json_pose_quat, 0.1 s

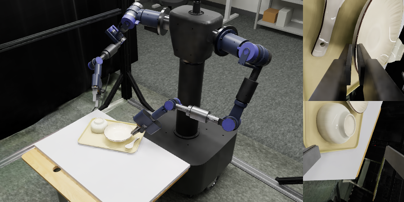R 435 -391 136, 63 56 -53, 39 36 85, 89. L 414 -75 45, 40 -57 -72, 41 -59 69, 7. Camera 1499 1040 1343, -62 -55 -56, -67 75 0
{"right": {"position": [0.435, -0.391, 0.136], "rotation": [0.199, 0.355, 0.799, 0.442], "gripper": 0.089}, "left": {"position": [0.414, -0.075, 0.045], "rotation": [0.356, 0.885, 0.277, 0.114], "gripper": 0.007}}

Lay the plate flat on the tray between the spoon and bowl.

{"right": {"position": [0.434, -0.390, 0.134], "rotation": [0.198, 0.357, 0.799, 0.442], "gripper": 0.090}, "left": {"position": [0.413, -0.076, 0.043], "rotation": [0.356, 0.886, 0.276, 0.113], "gripper": 0.000}}
